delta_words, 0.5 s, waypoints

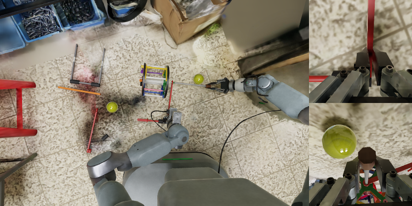R 420 1014 151, -72 69 6, -9 -1 -100, 22. L 179 1069 -25, 0 96 29, 100 3 -8, 7. Camera 1105, 9 100 5, 100 -9 0

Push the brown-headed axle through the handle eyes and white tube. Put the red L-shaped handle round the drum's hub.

R left 8 away 1 tipaway 0 close 22 L right 0 close 7
